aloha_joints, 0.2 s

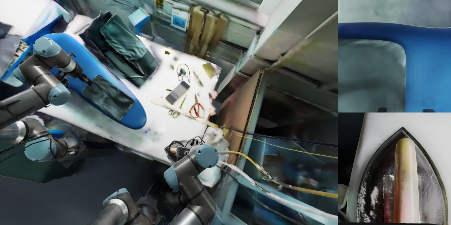R joints 73 -94 120 -114 -88 45, 439 -285 146, -2 5 -100, 88 47 0, 44. L joints 87 -100 123 -114 -90 -5, 395 413 163, 1 0 -100, -3 100 0, 36. Camera 385 -192 984, 18 15 -97, 62 -79 0
[1.516, -1.742, 2.150, -1.984, -1.572, -0.090, 0.41, 1.281, -1.634, 2.087, -1.983, -1.530, 0.792, 0.50]

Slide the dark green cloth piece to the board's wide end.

[1.516, -1.735, 2.158, -1.996, -1.572, -0.090, 0.41, 1.281, -1.634, 2.087, -1.983, -1.530, 0.792, 0.50]
